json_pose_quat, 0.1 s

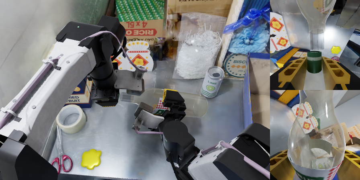R 364 -3 138, 97 21 -8, 17 -42 89, 74. L 339 144 205, 17 3 -98, -98 -8 -18, 32. Camera 0 11 696, 58 10 -81, 7 -99 -8
{"right": {"position": [0.364, -0.003, 0.138], "rotation": [0.293, 0.581, 0.451, 0.611], "gripper": 0.074}, "left": {"position": [0.339, 0.144, 0.205], "rotation": [0.071, -0.733, 0.675, -0.053], "gripper": 0.032}}

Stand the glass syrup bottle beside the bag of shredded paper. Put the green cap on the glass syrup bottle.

{"right": {"position": [0.365, -0.007, 0.137], "rotation": [0.300, 0.586, 0.445, 0.606], "gripper": 0.033}, "left": {"position": [0.331, 0.140, 0.211], "rotation": [0.049, -0.726, 0.683, -0.067], "gripper": 0.000}}
